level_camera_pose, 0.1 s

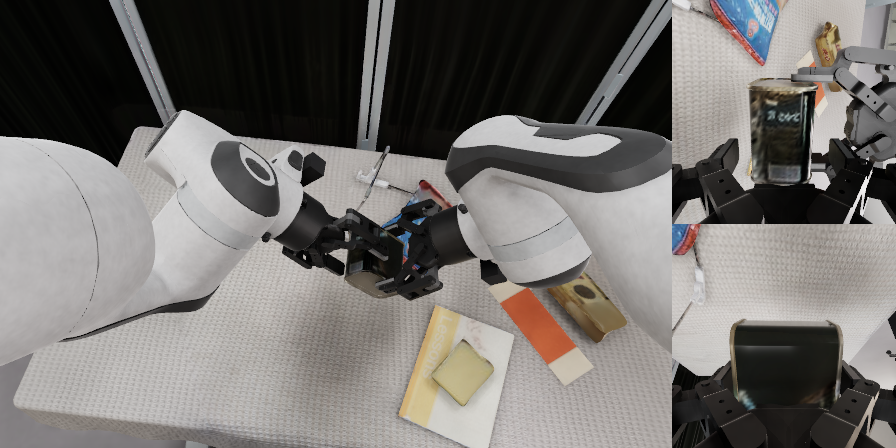R 73 641 340, -70 71 8, -11 0 -99, 82. L 36 623 329, 69 72 -10, 71 -70 -7, 79. Camera 831, 0 85 53, 100 0 0
R518660335430571508489500401082 L509656332569572490571430493079

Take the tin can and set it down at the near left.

R518660335430571508489500401065 L511658335571570492570429492040
